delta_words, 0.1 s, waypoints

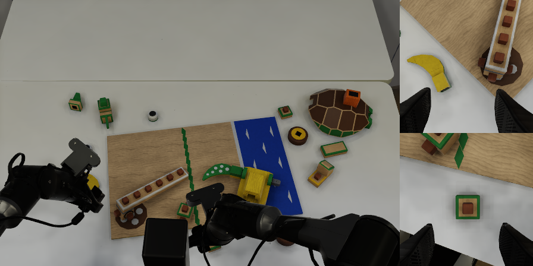R 33 996 431, -10 96 24, 93 0 37, 54. L -239 937 512, 23 88 41, 78 8 -62, 55. Camera 1082, 0 82 58, 100 0 0

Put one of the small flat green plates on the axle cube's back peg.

R right 3 down 12 tipaway 0 open 1 L left 9 down 1 near 6 ccw 1 open 1
